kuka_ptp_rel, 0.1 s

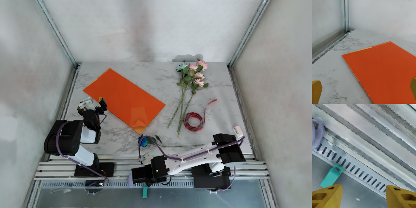R joints 102 94 66 -57 5 65, -40 -2 89, 7 10 -99, 57 -82 -5, 47. L joints 1 90 10 70 -18 -10, 353 353 124, 94 30 -16, 32 -94 13, 93. Camera -162 -8 967, 51 -1 -86, -1 -100 1

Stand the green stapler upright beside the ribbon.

R: PTP_REL {A1 1.62, A2 2.67, A3 3.09, A4 -1.29, A5 0.26, A6 5.65}
R: GRIP(50.6)
